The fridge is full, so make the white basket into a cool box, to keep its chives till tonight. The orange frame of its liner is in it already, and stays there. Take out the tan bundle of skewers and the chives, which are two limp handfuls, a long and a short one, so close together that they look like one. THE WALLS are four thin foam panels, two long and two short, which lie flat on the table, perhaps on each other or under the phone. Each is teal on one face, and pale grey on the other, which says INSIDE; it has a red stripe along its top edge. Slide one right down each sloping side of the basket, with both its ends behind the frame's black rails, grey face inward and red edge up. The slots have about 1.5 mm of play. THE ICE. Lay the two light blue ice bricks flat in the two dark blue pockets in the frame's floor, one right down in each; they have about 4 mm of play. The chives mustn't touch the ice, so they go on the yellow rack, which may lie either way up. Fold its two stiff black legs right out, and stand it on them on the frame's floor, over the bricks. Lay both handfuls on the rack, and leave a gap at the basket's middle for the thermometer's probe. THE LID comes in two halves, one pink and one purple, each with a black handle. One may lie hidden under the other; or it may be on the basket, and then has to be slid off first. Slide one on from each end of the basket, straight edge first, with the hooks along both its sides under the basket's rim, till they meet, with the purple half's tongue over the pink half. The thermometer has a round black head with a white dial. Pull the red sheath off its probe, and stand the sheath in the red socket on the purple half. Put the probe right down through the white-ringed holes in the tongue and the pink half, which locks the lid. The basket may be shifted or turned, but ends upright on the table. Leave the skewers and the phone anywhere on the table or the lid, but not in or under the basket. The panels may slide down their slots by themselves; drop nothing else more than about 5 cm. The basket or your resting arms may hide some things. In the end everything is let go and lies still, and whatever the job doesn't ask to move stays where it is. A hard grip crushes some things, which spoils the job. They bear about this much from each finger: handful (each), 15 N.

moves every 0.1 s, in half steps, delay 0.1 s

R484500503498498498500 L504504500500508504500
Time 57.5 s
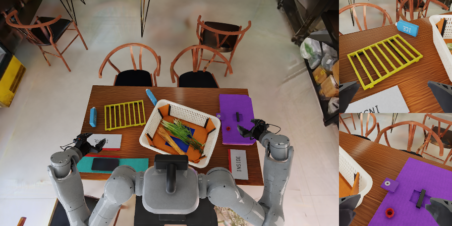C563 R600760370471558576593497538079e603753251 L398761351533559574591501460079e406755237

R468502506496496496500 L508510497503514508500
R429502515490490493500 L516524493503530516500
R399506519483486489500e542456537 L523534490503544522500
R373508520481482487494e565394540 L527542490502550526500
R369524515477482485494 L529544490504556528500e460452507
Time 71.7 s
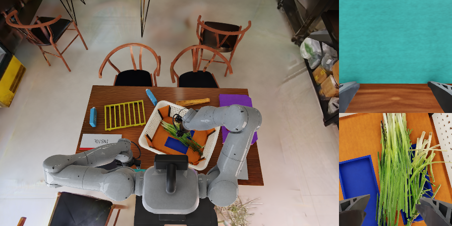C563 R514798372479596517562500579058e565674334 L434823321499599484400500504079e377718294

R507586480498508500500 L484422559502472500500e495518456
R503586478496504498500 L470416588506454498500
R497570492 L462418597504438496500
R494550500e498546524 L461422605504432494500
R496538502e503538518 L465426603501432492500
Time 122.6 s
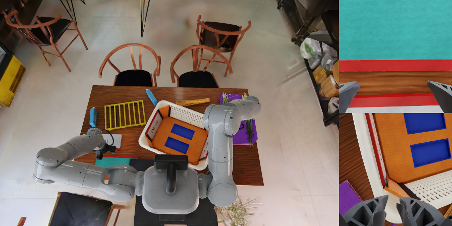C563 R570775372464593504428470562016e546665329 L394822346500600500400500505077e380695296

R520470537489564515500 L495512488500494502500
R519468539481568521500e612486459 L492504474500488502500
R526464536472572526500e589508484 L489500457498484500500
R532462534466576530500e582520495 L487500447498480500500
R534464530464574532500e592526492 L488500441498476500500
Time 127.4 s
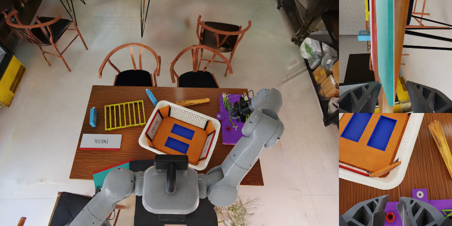C563 R583765384450586512511493599016e579667320 L386825294469526592508597476028e401730230

L499496518500500500485
L501496508500500500487
L498496502500500500493
Le508500493
L500486504505500508500e517502487
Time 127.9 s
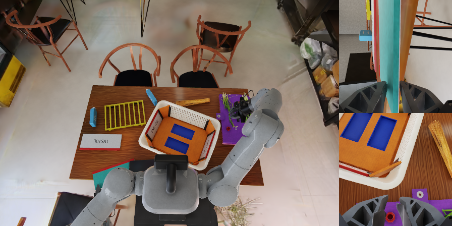C563 R583765384450586512511493599016e579667320 L386824296469526591508597476013e402729229

L504472502507500516500
L504462504512500523500
L506456506514502525500
L506456504512502525494
L504454504512502525494e538502475
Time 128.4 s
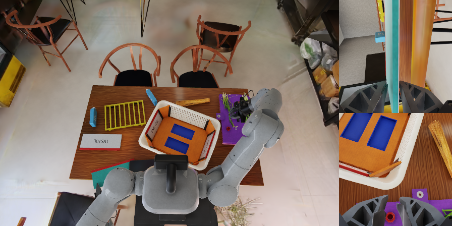C563 R583765384450586512511493599016e579667320 L387816297467512593491598484010e406730225

L504460504509502521491e542502473
L498466502509500519493
L484480497505500510494
L471492492502500502494
L457496487500500502494e516502493
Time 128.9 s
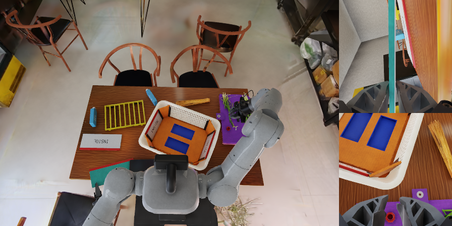C563 R583765384450586512511493599016e579667320 L386808297467502594476597490006e412730222

L447496483e519506491
L439496480
L441496482
L443498482
L443498484e506514500
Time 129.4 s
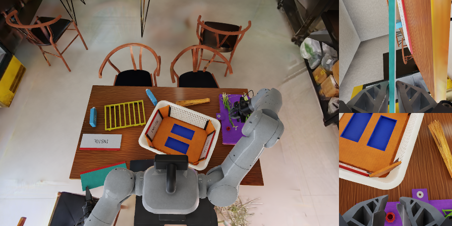C563 R583765384450586512511493599016e579667320 L373808292467502594476597490006e413731221

L453498487e512516497
L459496487
L480498495
L492498501
L498498502
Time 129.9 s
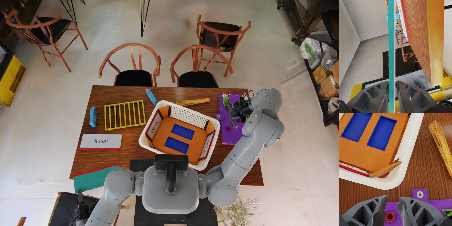C563 R583765384450586512511493599016e579667320 L365808289467502594476596490006e413732222

L498498502
L498498502
L498498502
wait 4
R486494499502496506500 L501486508
R470488496503494514500 L499474514
R435474492504490532500 L518454537497506492494
R407460492507484546500 L536438554493512486494e501420490
R389454491509482554500e578536463 L569444568488526477494e488406501
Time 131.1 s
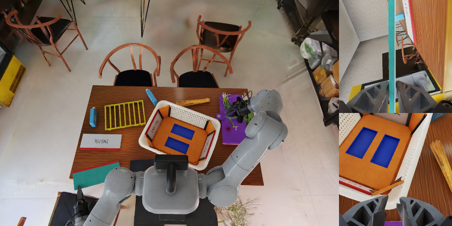C563 R573761383436576510506492600016e583669318 L366801295469504595479597489006e411725222

R379450490512480559500e586552466 L591456572484534469494
R375444488512480563506 L601464576480538465494
R377448486510480561506 L601464574480538465494
R379452484508478560506e549584511 L601466574482538465494
R379454484508478560500e543596521 L601466574482538465494
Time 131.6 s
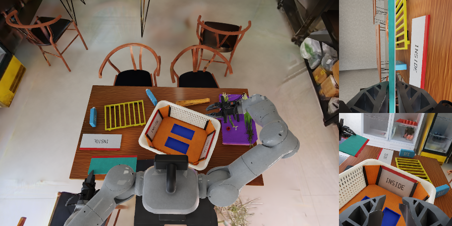C563 R542748380405533501495483598022e598681315 L389791313503523597503597477006e404702228

R379450486510480563500 L601464574482538465494
R379454482508478562500 L601464574482538465494e458450571
R387464481505478554505e484590559 L603464574482538465494e457462573
R393468483505480550505e476596558 L605466571480540465494
R427476489504486538500 L603464572482540467494
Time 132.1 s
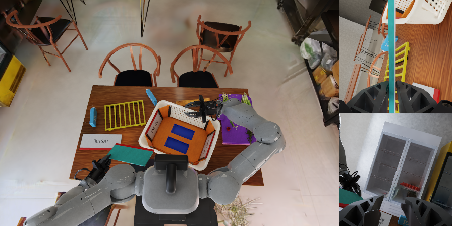C563 R512735377403481483490470595028e600702325 L414782333543531585523587456006e393691244

R451490491501490522500 L601462572484540467494
R480496499501496510500 L601462572484540467494
R492500499e504520500 L601464570484540467494
Re508518493 L599464570484538467494e454540601
L597466570484538467494e461558603
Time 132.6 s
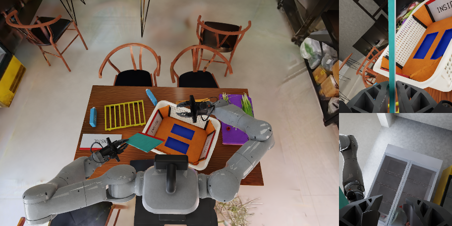C563 R503732375408467477488467594029e597712331 L440773352577524559530568433006e382696264

L597466568484540467494
L595464570484538467494
L593462572484538465494
L591462574486536465494
L583464573488532469494
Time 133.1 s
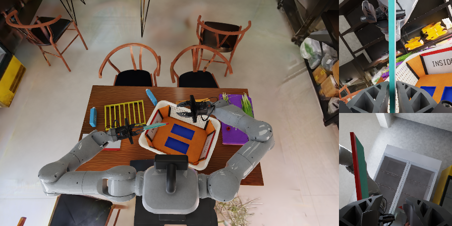C563 R504732375408467477489467594029e597713331 L465764369597502525522545413006e377721289

L579466569488530471494
L553476551491520479494
L532484532495512486494e535554542
Re506508496 L511496515498506496494e517530515
Re506508496 L502498506
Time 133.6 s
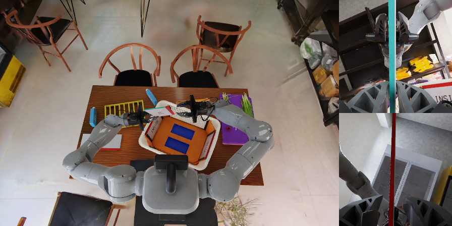C563 R503732375408467477488467594029e597713331 L480758381599484506511533406006e385744308

hold
L500504496
L500504496
L500504498
hold
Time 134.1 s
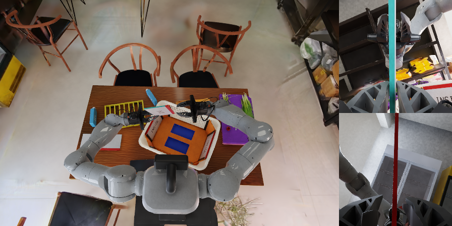C563 R503732375408467477489467594029e598714330 L480757382599484506511533406006e386745308

hold
hold
R490498497
R478496495
R463492490500500502493
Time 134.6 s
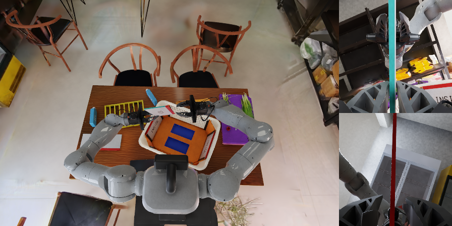C563 R502732376408467478490467594029e598714331 L480758382599484506511533406006e386745308

R455490489502500502493
R459492487502500500492
R467492490
R484496493500498500488
R494498494500498502490
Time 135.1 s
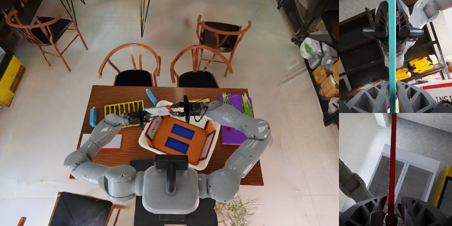C563 R494730374408466479491466594016e595711333 L480758382599484506511533406006e386745308

R498500498500500502495
hold
hold
hold
hold
R500498500500500500494
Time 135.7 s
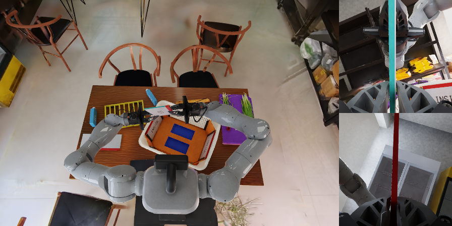C563 R493730374409466479491466594006e595712333 L480758382599484506511533406006e386745308

R500500500500500500494
R500500500500500500495
R500500500500500500495
R500500500500500500495
L500500500500500498514
L500500500500500498514
L500500500500500500511
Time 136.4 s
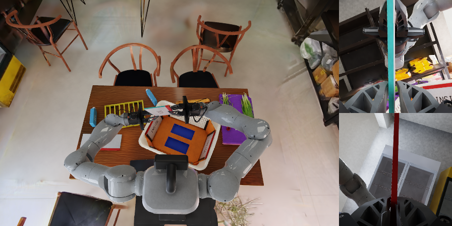C563 R493730374409466479491466594006e595712333 L480758382599484506511533406013e386745308

hold
hold
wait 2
L476504498500498500505
L452508497500500500505
L440512498500500500508
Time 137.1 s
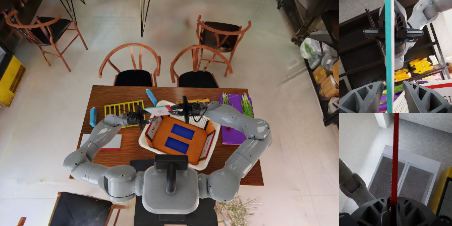C563 R493730374409466479491466594006e595712333 L477758381599484505511533406022e385745307

L440510500500498500506
L464508500
L488504503e502508494
Le504510496
hold
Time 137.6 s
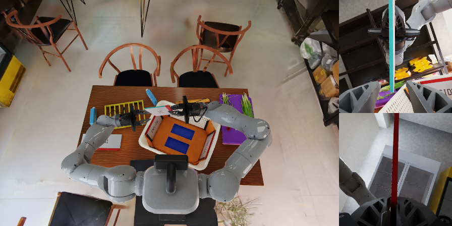C563 R493730374409466479491466594006e595711333 L468760381598484506511533406029e384743305

hold
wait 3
R506506506495502492495 L495504490503500508500
R511514513493504484495 L489508483503500516500
R528528532486510469495 L474516468508502532505
R539542546477516455495 L463526456513504547505
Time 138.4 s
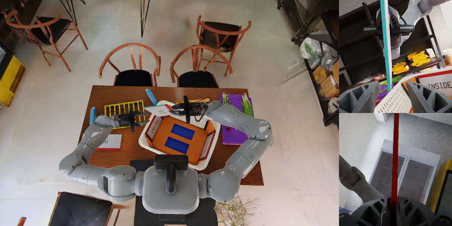C563 R495733376405473482490472596006e596709332 L466762378600493505507536407030e382740302

R550548555475520448495 L449536461518504555507
R554552557472520444495 L442546466522504557505
R556550559472520442495 L438552474528508556507
R556550561474520442495 L440554478530512554500
R554550561474518442495 L439546488533512550506
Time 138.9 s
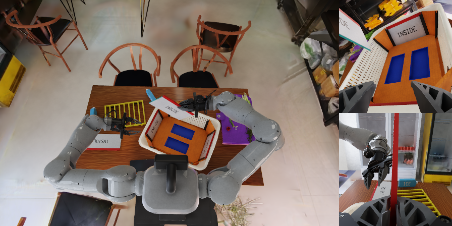C563 R508748390402520500501502600006e597696326 L451776369590543504480551416041e377724292

R554552561472518442495 L433542494535514550500
R554552561472518442495e452468527 L422536501535516550507
R554554561474518440495e440478536 L414530508535520548505
R548548557476518445495 L403532512529524546508
R543548551475516450495 L397536515523526547506
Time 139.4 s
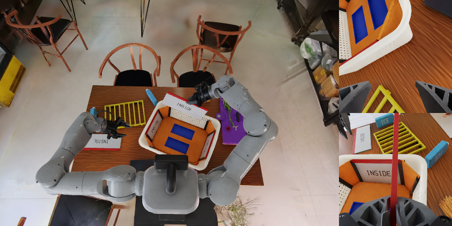C563 R522762405427568503525523594006e586688332 L429788369562578511441555440052e376716287

R532538536482512463495 L391538521521532545508
R522526527490506477495 L393536521521538543505
R513514511495502488495 L395536523521532541507
R504506504 L441520514505520518505
L439522510499524516500e514414559
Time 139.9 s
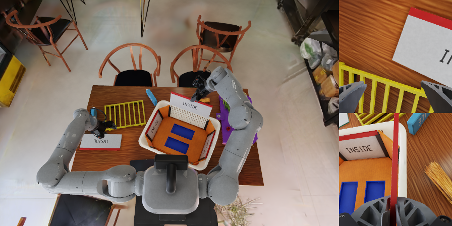C563 R528769411445583499538526589006e574688340 L402798374530594515410534471064e376716288

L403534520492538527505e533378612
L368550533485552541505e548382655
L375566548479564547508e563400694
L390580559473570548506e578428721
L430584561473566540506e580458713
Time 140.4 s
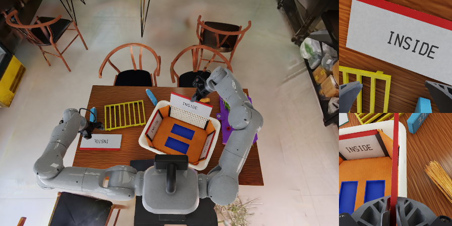C563 R528769411445584499538526589006e574688340 L377799374514598514404517476073e378703294

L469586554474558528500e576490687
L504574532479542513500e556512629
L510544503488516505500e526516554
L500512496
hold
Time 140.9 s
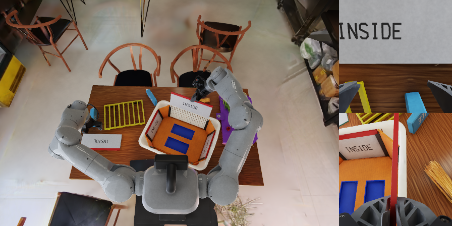C563 R528769411445584499538526589006e574688340 L370810382500600500400500502077e389698319

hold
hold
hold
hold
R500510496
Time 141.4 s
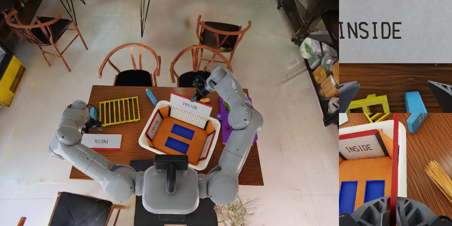C563 R528769411445584499538526589006e574688339 L370810382500600500400500502077e389698320

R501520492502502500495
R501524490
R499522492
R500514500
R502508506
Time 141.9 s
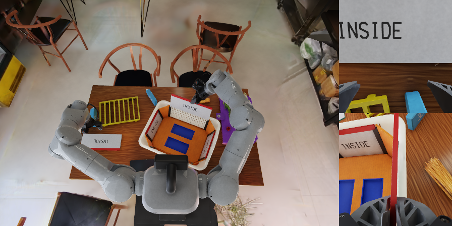C563 R528773410446584500539525589006e575688339 L370810382500600500400500502077e389698320

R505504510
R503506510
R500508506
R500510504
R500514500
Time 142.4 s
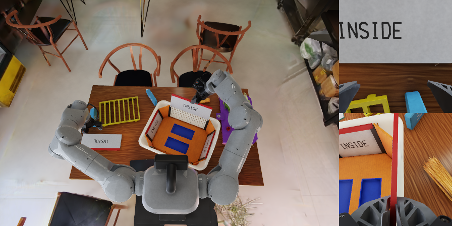C563 R529775411445584499538526589006e574690340 L370810382500600500400500502077e389698320

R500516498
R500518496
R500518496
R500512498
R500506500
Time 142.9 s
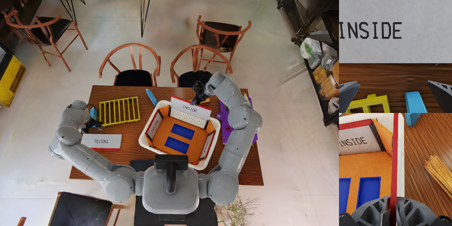C563 R528778411446584500538525589006e575691341 L370810382500600500400500502077e389698320

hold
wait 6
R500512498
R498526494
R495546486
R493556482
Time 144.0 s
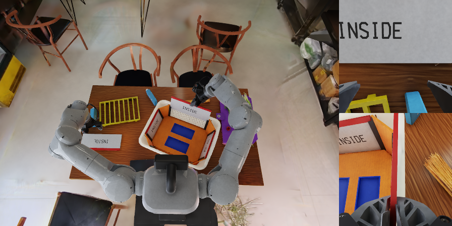C563 R528782410445584500539525589006e575693341 L370810382500600500400500502077e389698320

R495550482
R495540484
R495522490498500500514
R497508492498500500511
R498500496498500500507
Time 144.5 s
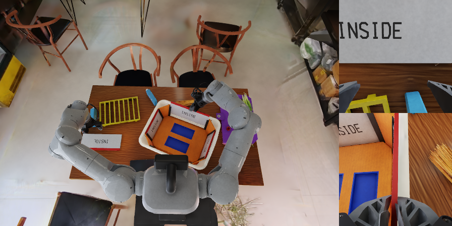C563 R527791408445584500539525589012e576696342 L370810382500600500400500502077e389698320

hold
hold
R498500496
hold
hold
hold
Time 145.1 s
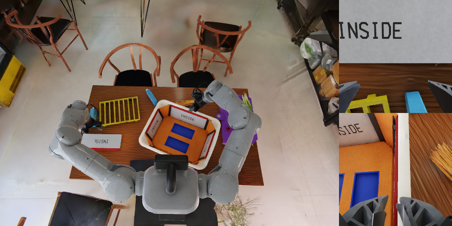C563 R527791407445584500539526588016e576696342 L370810382500600500400500502077e389698320

hold
R504486500 L500512500
R508470499 L502522502
R532442496504498500500 L502544504e518514535
R554422491508496497500 L502560506500502500500e525524544
R587432476516490497500 L496554494
R608452461520484497500 L495540492
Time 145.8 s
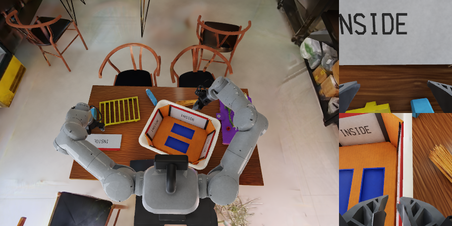C563 R534780405446584500536522591016e581689336 L371819383500600501400500503077e392701325

R619466450518484495500 L500526500
R615464450520484495500 L500520500
R615462450520484497500e578496409 L499510488500498498500
R615462452520484497500e578508407 L498502476e498488494
R603462457520486499500 L497500458500496500500e491478481
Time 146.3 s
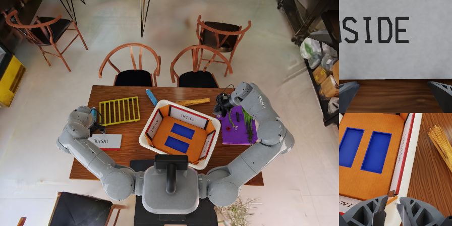C563 R564771392450587506520505598016e598683317 L371824381501600500400501502077e392705326

R596464460520488499500 L495500446498494502500
R568476472514492499500 L498500442498494498500
R543484483508496501500 L498498444500494498500
R520492493 L496498444500488500500
R510498499 L498498444500486500500
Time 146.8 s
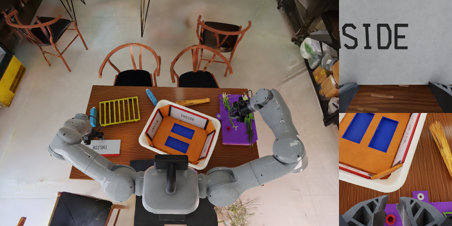C563 R582765384450586511511493599016e608685302 L369825368500600499400500497077e388700318

L501500446500484498500
L500500444502482498500
L500498444502480500500
L502500444500478498500
L503500446500478498500
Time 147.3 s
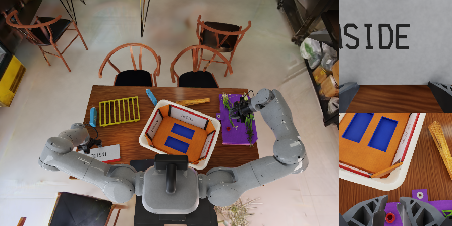C563 R583765384450586512511493599016e608686302 L369824353500600500402500480077e383696307

L502500444500476500500
L504498442498476500500
L506498441498476500500
L510500443500474500500
L514500441500472500500
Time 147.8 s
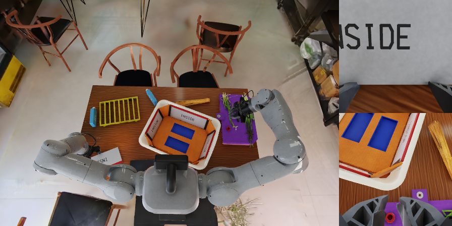C563 R583765384450586512511493599016e608686301 L370824339500600500409500458077e384690302

L516500441498472500500
L516500443498472500500
L513500453498478500500
L512500461498482498500
L507500482500490500500
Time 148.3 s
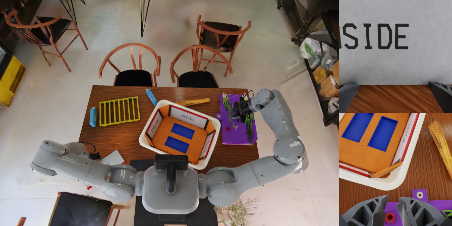C563 R583765384450586512511493599016e608686301 L374824326500600500422500438077e386685300

L502500494
hold
hold
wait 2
L501486508
L501472512
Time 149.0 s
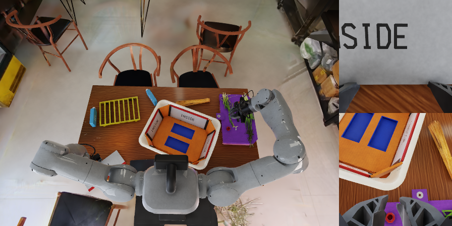C563 R583765384450586512511493599016e608686301 L374824325500600500423499436077e387683299

L501450490510496493500
L502436464519490489500
L495440418527482486490
L497450392535478482490
L502468380541470477489
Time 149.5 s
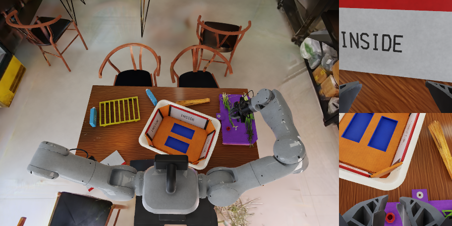C563 R583765384450586512511493599016e608686301 L375811317509598519429519432071e392674293

L503480388544468475493
L502502400544466473491
L496518408542462473494
L493536426540460473491
L492546436538462473493
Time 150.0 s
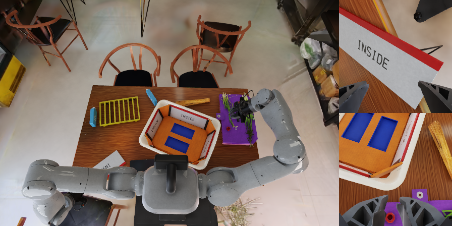C563 R583765384450586512511493599016e608686301 L376808295518576563461564433055e384686280

L495554454545470477491
L508568461549476479494
L501542488535488488500e511592395
L508552495551484481492e547610323
L520570499564482472492e588658288
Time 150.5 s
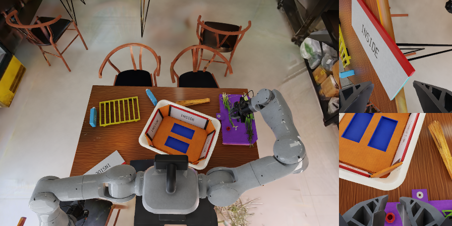C563 R583765384450586512511493599016e608686301 L372814286511555583481583448043e378712268

L530576498560482472493e603672303
L544586503552484471500e614680336
L545576513535488476500e586642402
L521542519517492491500e544578467
L499508512506498500500
